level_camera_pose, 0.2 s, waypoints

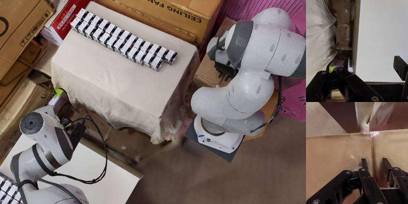R 330 1354 410, -11 96 -27, -85 5 53, 28. L -347 1186 110, -1 100 -3, -44 -4 -90, 73. Camera 1362, 0 98 21, 100 0 0
R583838353489596473415505553028 L413796277499600497456496410073

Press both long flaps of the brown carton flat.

R583839353489596473415505553028 L413796278499600497456497410072
